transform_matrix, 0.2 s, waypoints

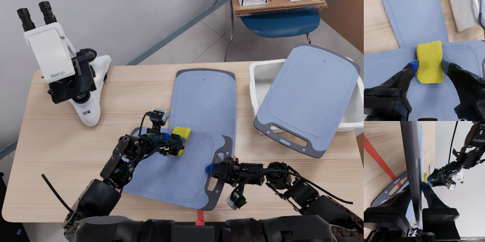R 213 -30 141, 20 89 -41, 16 38 91, 7. L 325 67 111, 38 -52 -76, -38 -84 39, 51. Camera -3 1 994, 40 5 -91, -1 -100 -6
right matrix: -0.968 0.157 0.197 0.213 0.244 0.384 0.891 -0.030 0.064 0.910 -0.410 0.141; gripper: 0.007
left matrix: 0.843 -0.379 0.381 0.325 -0.141 -0.840 -0.524 0.067 0.519 0.388 -0.762 0.111; gripper: 0.051

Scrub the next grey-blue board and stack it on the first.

right matrix: -0.969 0.150 0.196 0.213 0.239 0.381 0.893 -0.029 0.059 0.912 -0.406 0.143; gripper: 0.000
left matrix: 0.804 -0.490 0.337 0.301 -0.230 -0.779 -0.583 0.009 0.548 0.391 -0.739 0.133; gripper: 0.010
